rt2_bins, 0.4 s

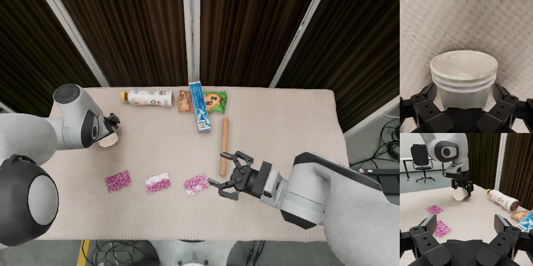R 415 -44 172, 37 90 -20, 92 -38 0, 85. L 571 394 19, 7 5 -100, -58 82 0, 85. Camera 214 4 914, 39 1 -92, 6 -100 1

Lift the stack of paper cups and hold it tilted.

0 128 128 129 128 128 128 0 128 129 128 128 127 128 0
